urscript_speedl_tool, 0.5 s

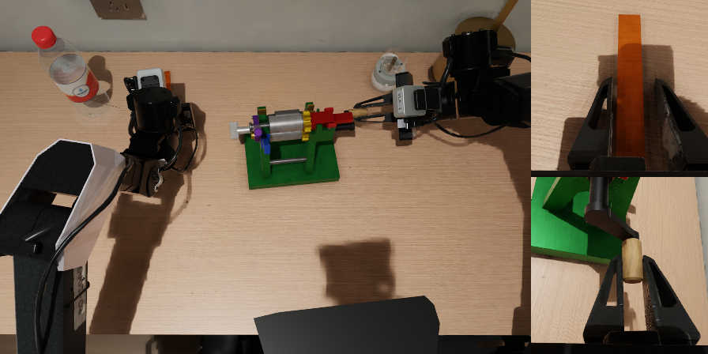R 163 588 351, -88 46 13, -9 -43 90, 15. L -192 673 425, -12 52 85, 99 -1 15, 32. Camera 683, 0 93 37, 100 0 0

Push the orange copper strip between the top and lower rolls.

speedl(in_tool([0.000, 0.000, 0.000, 0.00, 0.00, 0.00]), a=5) # right
rq_move(227) # right
speedl(in_tool([0.010, 0.001, -0.003, 0.00, 0.05, -0.01]), a=5) # left
rq_move(204) # left
